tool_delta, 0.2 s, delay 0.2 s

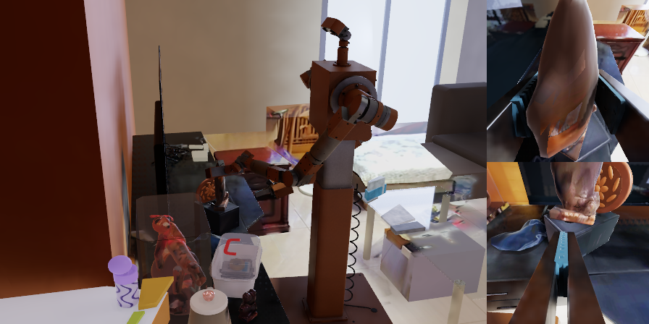R 71 933 2106, -94 31 -15, -15 1 99, 0. L -119 817 2081, -31 43 85, 94 0 34, 42. Camera 1106, 0 34 94, 100 0 0

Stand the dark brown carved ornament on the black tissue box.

R500500500 L498500501500500500539
